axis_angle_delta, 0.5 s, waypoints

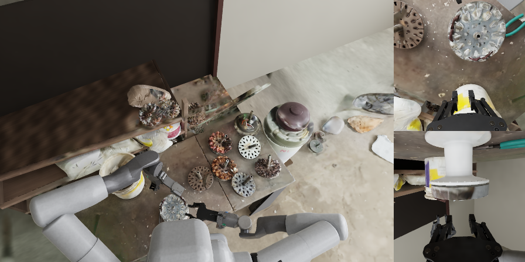R 244 -2 156, 34 91 -24, -94 35 0, 32. L 354 122 223, 0 0 -100, -82 57 0, 20. Camera 19 -29 1276, 50 -3 -87, -9 -100 -1

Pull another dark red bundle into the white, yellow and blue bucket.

right position: -0.8 -1.8 0.3; rotation: -0.29 0.57 0.77 0.3; gripper: 3.2
left position: -2.5 -5.2 -2.6; rotation: -0.10 0.06 -0.99 2.9; gripper: 2.1
